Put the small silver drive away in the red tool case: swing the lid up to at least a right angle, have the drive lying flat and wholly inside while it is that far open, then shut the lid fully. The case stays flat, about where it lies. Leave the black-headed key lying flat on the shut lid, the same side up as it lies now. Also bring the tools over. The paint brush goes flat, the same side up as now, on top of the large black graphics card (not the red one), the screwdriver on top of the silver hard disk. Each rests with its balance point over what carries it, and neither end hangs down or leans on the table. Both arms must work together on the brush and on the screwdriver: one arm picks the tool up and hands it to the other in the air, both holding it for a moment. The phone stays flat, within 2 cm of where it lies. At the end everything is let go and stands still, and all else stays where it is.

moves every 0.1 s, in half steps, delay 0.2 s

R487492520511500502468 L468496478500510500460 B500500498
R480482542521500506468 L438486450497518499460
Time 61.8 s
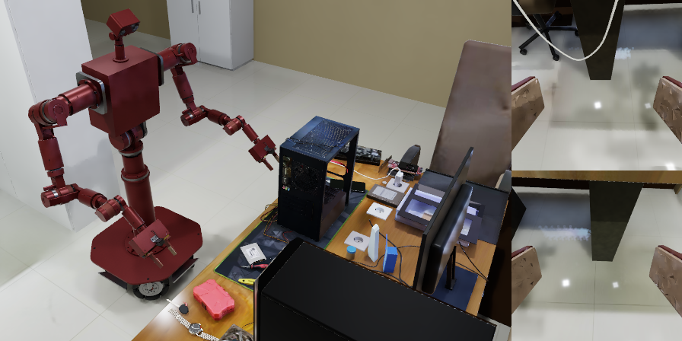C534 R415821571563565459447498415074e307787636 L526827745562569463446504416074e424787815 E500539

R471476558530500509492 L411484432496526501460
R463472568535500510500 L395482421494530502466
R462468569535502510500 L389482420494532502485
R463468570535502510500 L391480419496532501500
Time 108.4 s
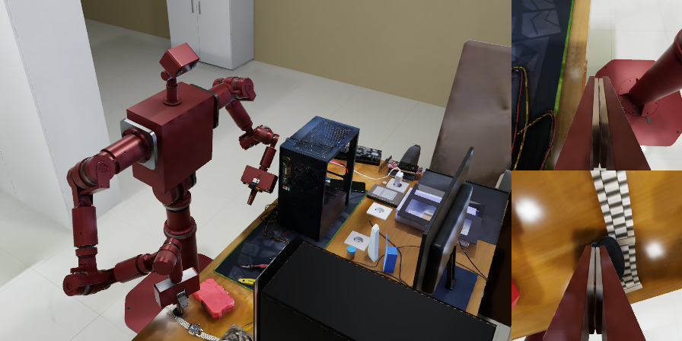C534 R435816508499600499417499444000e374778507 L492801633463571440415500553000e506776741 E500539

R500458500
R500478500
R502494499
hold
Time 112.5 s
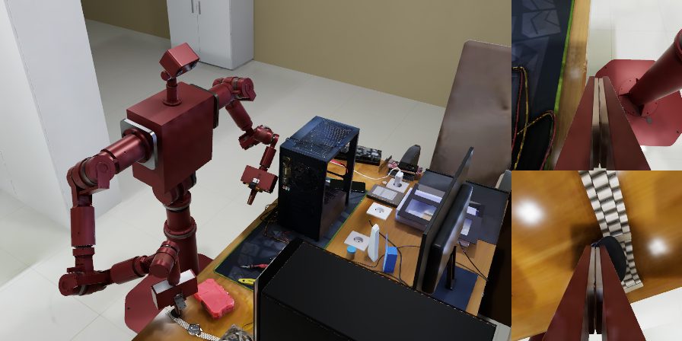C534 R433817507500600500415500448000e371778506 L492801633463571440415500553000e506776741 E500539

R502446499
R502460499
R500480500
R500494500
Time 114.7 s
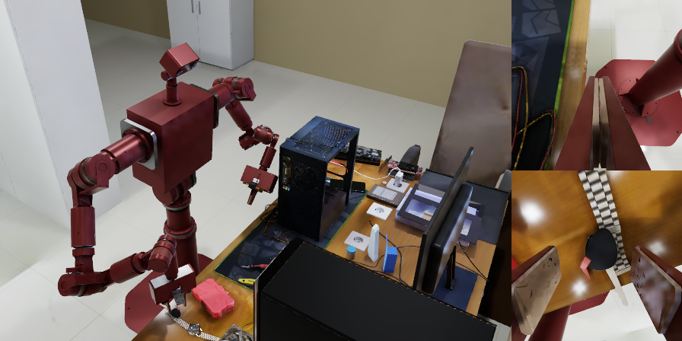C534 R432813507501600500415501447046e371776504 L492801633463571440415500553000e506776741 E500539

R498524501
R498516501
R500506500
hold
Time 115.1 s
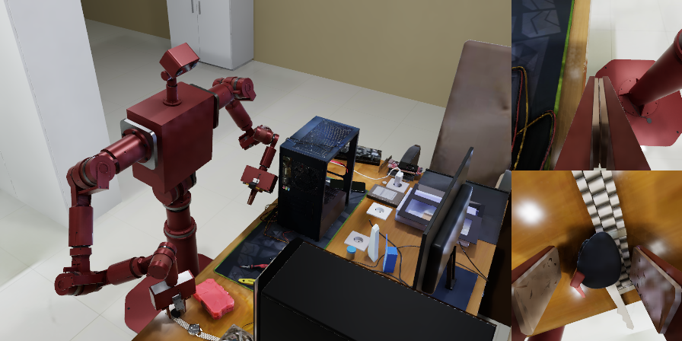C534 R432820508500600500415501448046e368777505 L492801633463571440415500553000e506776741 E500539

hold
hold
R499502498501498502460
R500502500501498502460
R499498503500500500472
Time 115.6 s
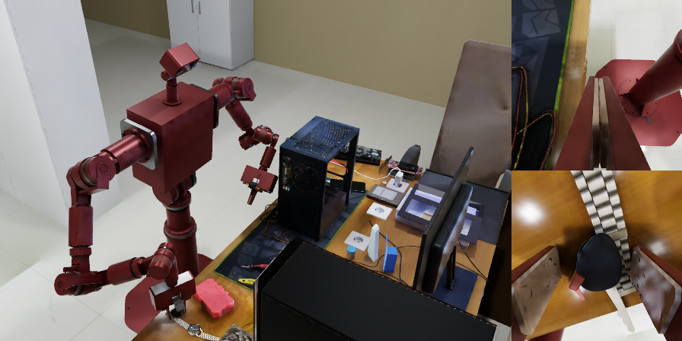C534 R432820507500600500415500447038e367778505 L492801633463571440415500553000e506776741 E500539

R498496501500500500472
R500498500500500500472
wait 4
R500488500
R500478500
R500458500
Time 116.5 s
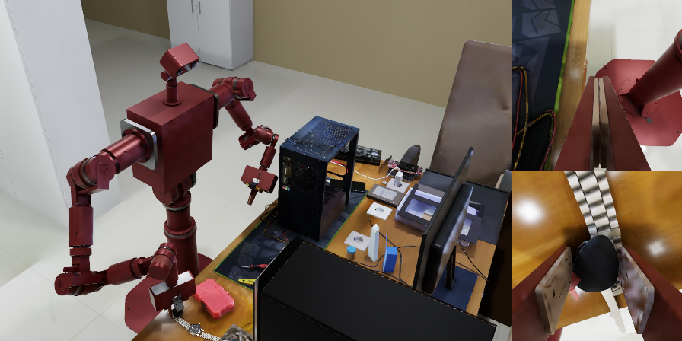C534 R431819507499600500415500447029e368777505 L492801633463571440415500553000e506776741 E500539

R500444500
R501450497
R502460499
R500480500
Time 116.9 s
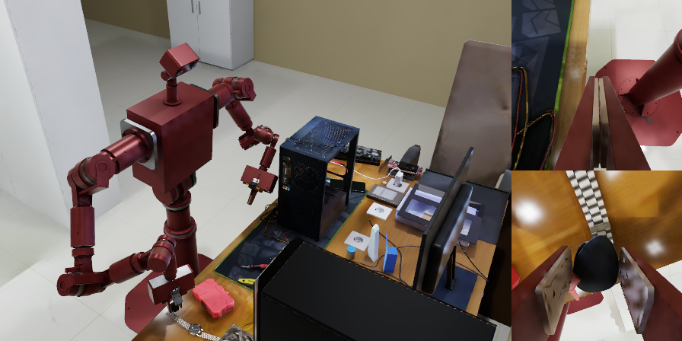C534 R431810507499600500415499447029e372776503 L492801633463571440415500553000e506776741 E500539

R500496500
hold
hold
hold
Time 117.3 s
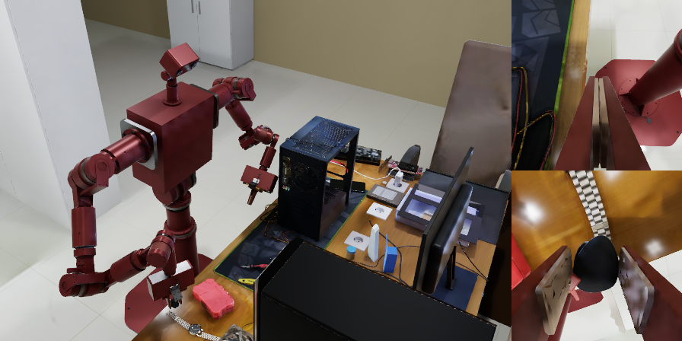C534 R431806507500600500415500447029e376775502 L492801633463571440415500553000e506776741 E500539

R526498507
R549498513
R570498516
R583498519
R589498522
R589498522
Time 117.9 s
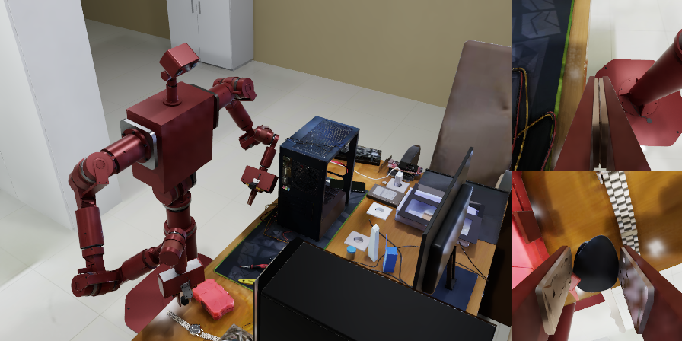C534 R442806510499600501415500448029e385774504 L492801632462571441415500553000e506776740 E500539

R584496521
R580496519
R557498513
R536498510
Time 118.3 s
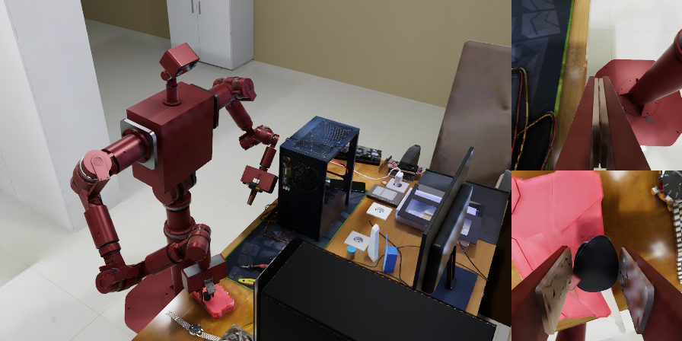C534 R460806514499600501415500448029e400772507 L492801632462571441415500553000e506776741 E500539

R516498506
R506500501
hold
hold
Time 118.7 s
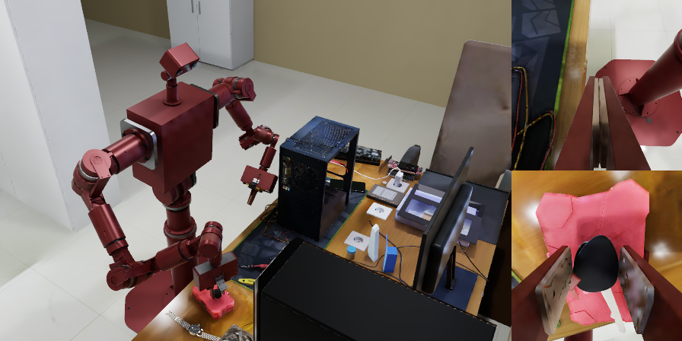C534 R466806516500600501415500447029e407770509 L492801633462571440415500553000e506776741 E500539

hold
R499506498
R501514497
R502518496
R502520499
R502514499
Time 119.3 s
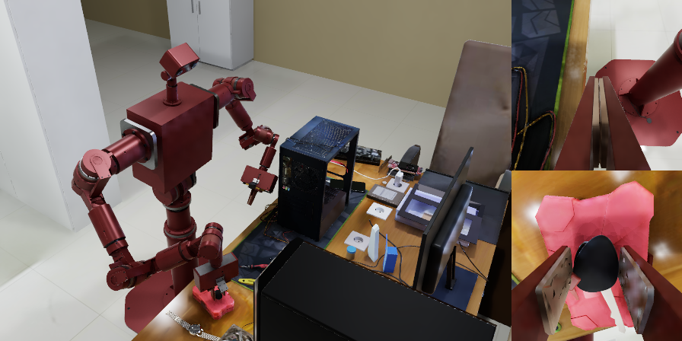C534 R467807516500600501415500447029e406770509 L492801633462571440415500553000e506776741 E500539

R500508500
R500504500498500501518e503506512
R500502500498500501518e503506512
R501502502500500500513
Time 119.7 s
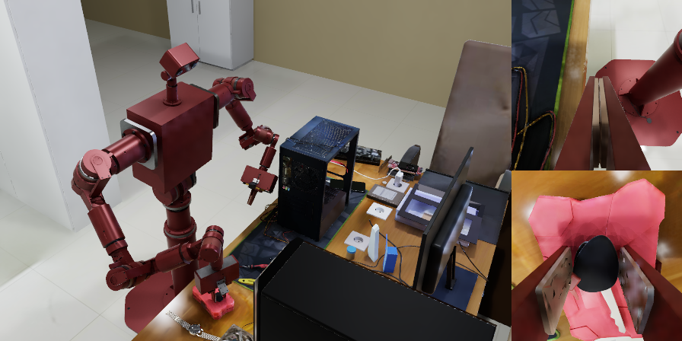C534 R467810515500600500415500447032e406771510 L492801633462571440415500553000e506776741 E500539

hold
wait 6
R500478500
R501454502
R528462520498482497494
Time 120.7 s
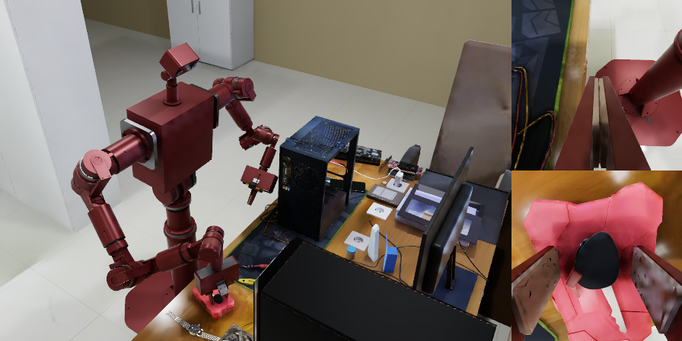C534 R467809515499600500415499447047e406771511 L492801633462571440415500553000e506776741 E500539

R550482539496464493494
R563496552494454492500
R570502554493450490500e541494540
R572504558493450490500e540496546
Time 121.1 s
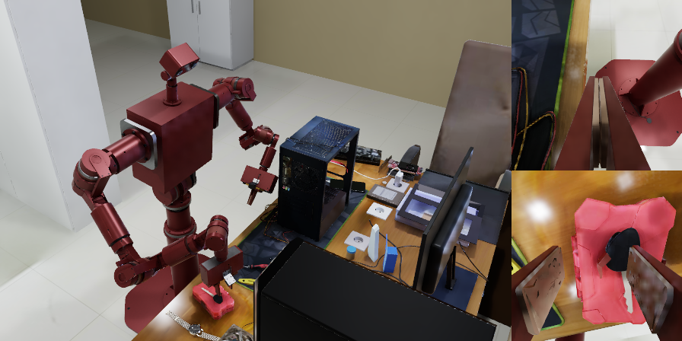C534 R476804521503600497429500430041e413768513 L492801632462571440415500553000e506776741 E500539

R570504559494452492500
R571504556494452492500
R570504554495454489500
R548502540497466492500e522498536
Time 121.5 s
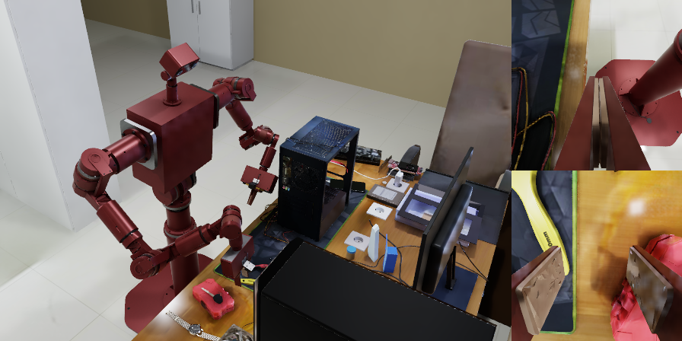C534 R489805532510599496456501410041e420767519 L492801632462571440415500553000e506776741 E500539

R529502526498478497500e514502536
R513502513499492498500
R505500504
hold
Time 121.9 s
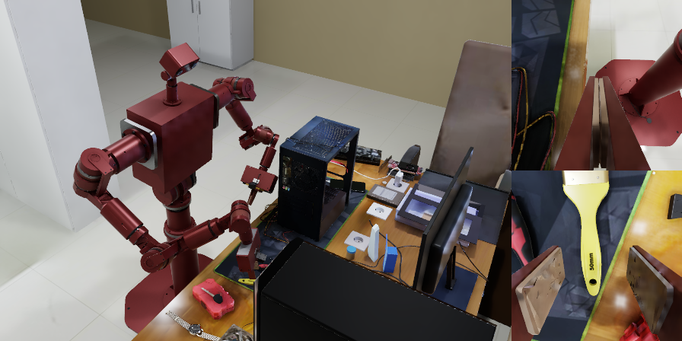C534 R498805540516599497477501403041e425765525 L492801632462571440415500553000e506776741 E500539

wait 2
R503518501500498500500
R506536501500496500500
R508546502500494500500
R508548502e489518524
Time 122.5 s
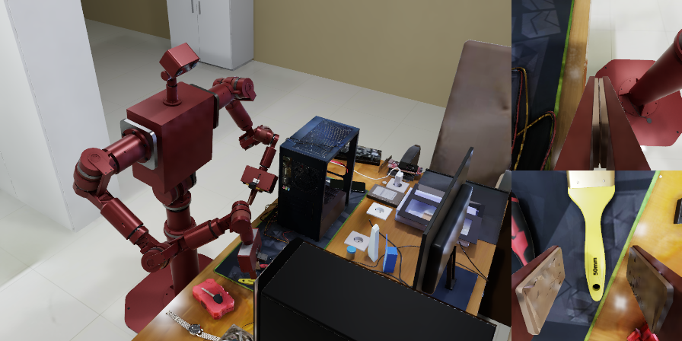C534 R499807540517599497478501402041e425766526 L492801632462571440415500553000e506776741 E500539

R503540501e489518527
R499532503
R498522501
R498514501
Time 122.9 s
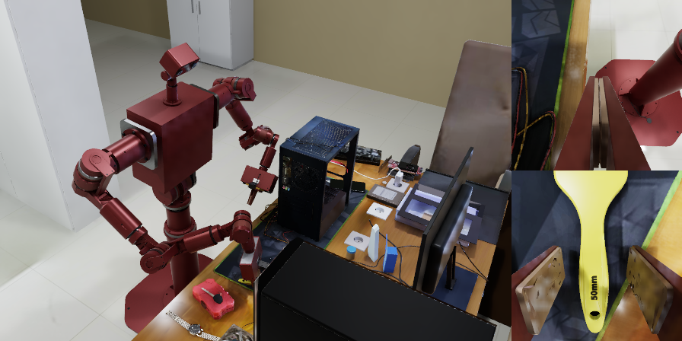C534 R500816540517599497480500402041e422769529 L492801633462571440415500553000e506776741 E500539

R500506500
hold
hold
hold
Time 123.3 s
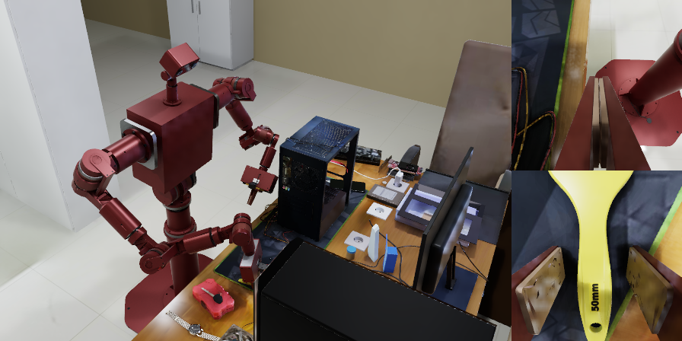C534 R500819540517599497480501402041e422770529 L492801633462571440415500553000e506776741 E500539

R500500500500498500460
R500500500500498500460
R499500498500500500481
R500500500500500500481
R500502500500500500481
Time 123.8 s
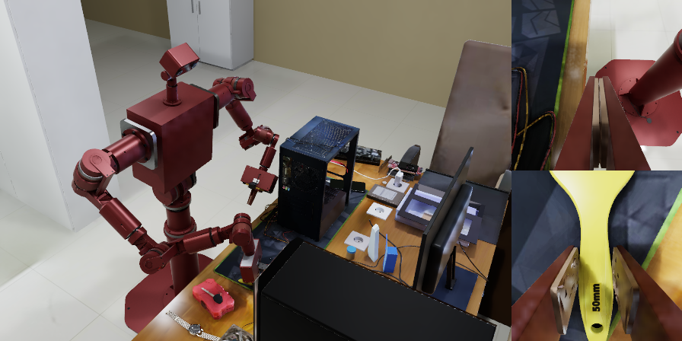C534 R500819540517599497481501402021e422770529 L492801633462571440415500553000e506776741 E500539

R500490500
R500476500
R500456500
R500440500
R502446499e518486512
R502458499e514492517
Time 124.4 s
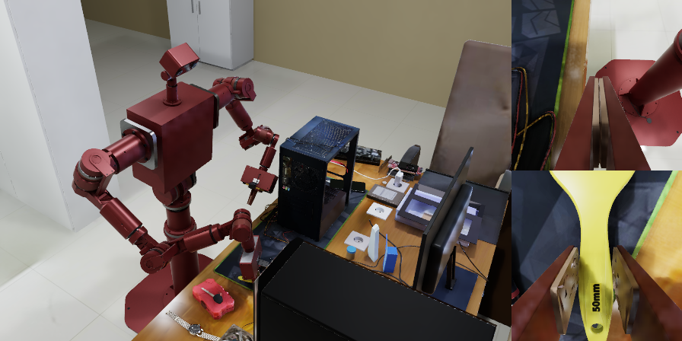C534 R500813540516599497481500402021e423768529 L492801633462571440415500553000e506776741 E500539

R499480503
R501496502
hold
hold
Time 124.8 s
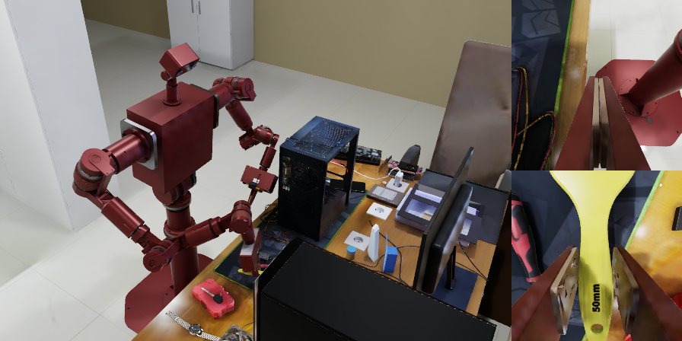C534 R500805540517599497481501402021e426767530 L492801633462571440415500553000e506777740 E500539

hold
R489498512500484500490 L487500480502502499540
R479498523500466500490 L473500460502502499540
R472498533500456500490 L467498443500500500540
R467498537500450500490 L463498433500496500528
R465498538501446502490e486514507 L472490425499492498514e469528417
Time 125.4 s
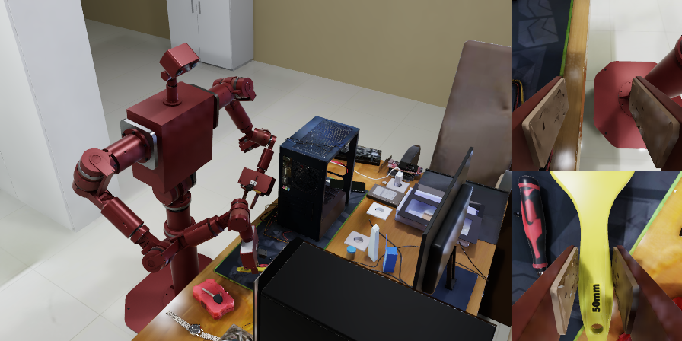C534 R498804544518598500498500400021e425768530 L489801627462571441415500553047e506779734 E500539

R466498539501446502490e488514510 L481484424497488499500e465526415
R466498539500448500490 L490478420498482501500
R466496539500446500490 L496474421500480500500
R466496539500446500490 L500474423499480498500
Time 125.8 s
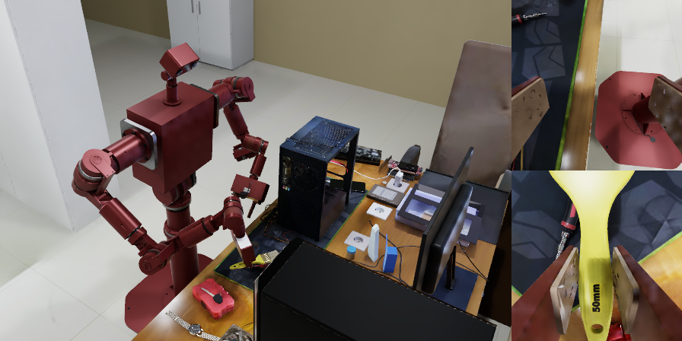C534 R491804552516598507538500407021e422770530 L484799611467571438411500546067e501784718 E500539

R466496539500446500490 L499476426499480498500
R465498538500446500490e495506511 L499482448500486500500
R465498538500448500490e497506514 L498488468500492500500e476502461
R466498539501450502490 L500494486e480502480
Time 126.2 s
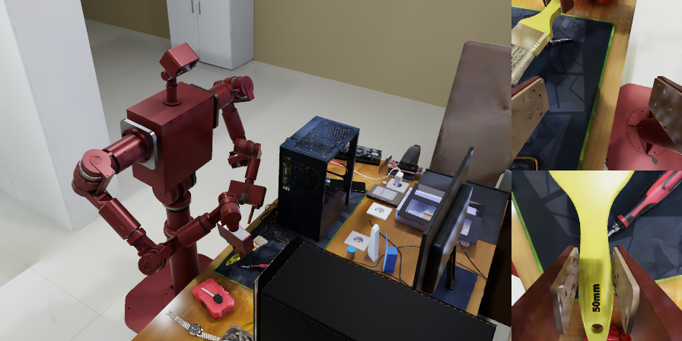C534 R484803560512598513573500431021e420771529 L483794596477571434406500533067e497785702 E500539

R468496538501448502490 L499498496
R477496527500464500490
R485498517500478500490
R494500509500488500490e500504514
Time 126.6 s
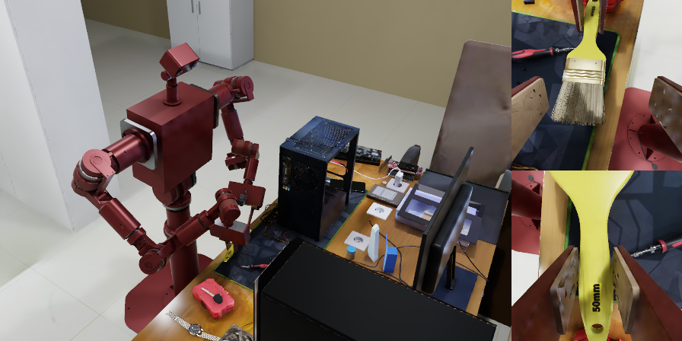C534 R477803568506598516592501462021e420771530 L483792593479571433405500530067e494785698 E500539

Re500504514
hold
hold
hold
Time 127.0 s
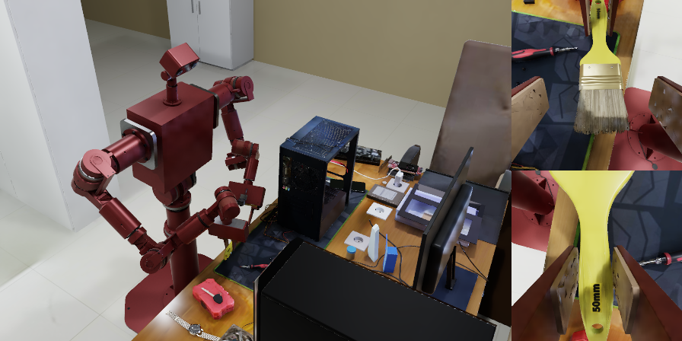C534 R476802570505598517595500469021e420772532 L483793593479571433405500530067e494785698 E500539

L495510489
L490522478
L487530470
L487534466
L490526473
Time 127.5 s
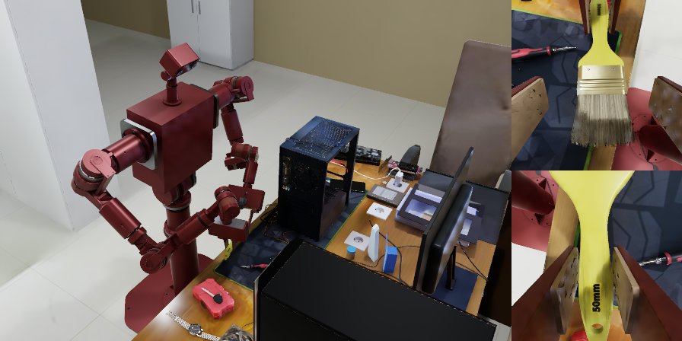C534 R476802570505598517595501469021e420772532 L482796590479572433405500530067e493785697 E500539

L492516484
L496508493497500499460
L499502498497500499460
L500500500500500500460
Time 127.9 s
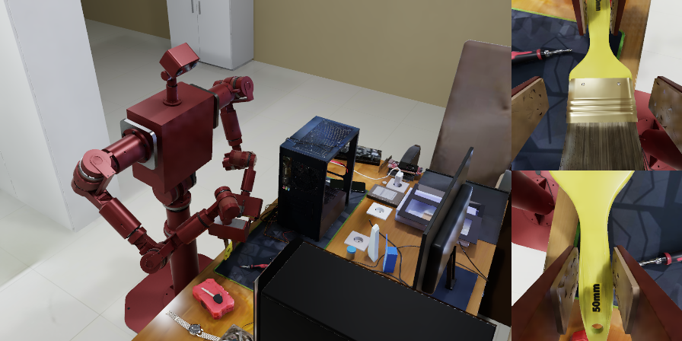C534 R476802570505598517595501469021e420772532 L480801585479571433405500530056e491785695 E500539

L500500500500500500460
L500500500500500500460
hold
hold
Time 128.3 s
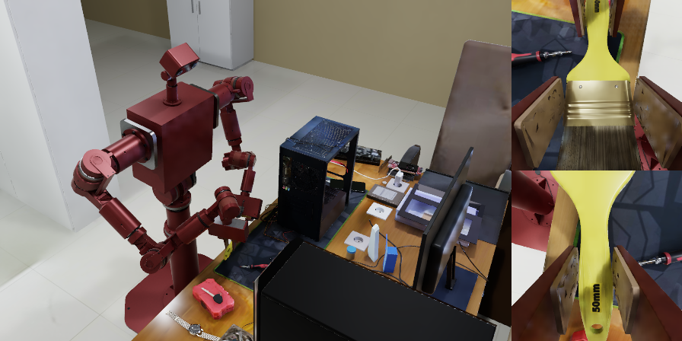C534 R476802570505598517595500469021e420772532 L480801585479571432405500530044e491785696 E500539

hold
hold
R500500500500500500521
R500500500500500500520
R499500498500500500513
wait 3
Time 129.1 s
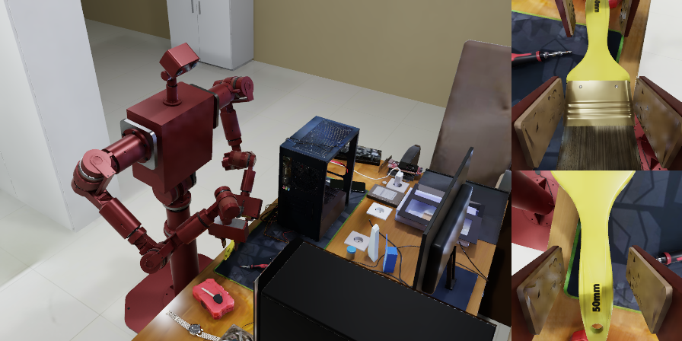C534 R476802570505598517595500469041e421771532 L480801585479571432405500530044e491785697 E500539

R500476500 L501502509
R500450500 L505506518
R511458498500514500500 L507506558501512502490
R518478495500528500500 L508504595501522502490
R521494491500534500500 L514502623501526502490
R522504490500538500500 L519500636502528499490
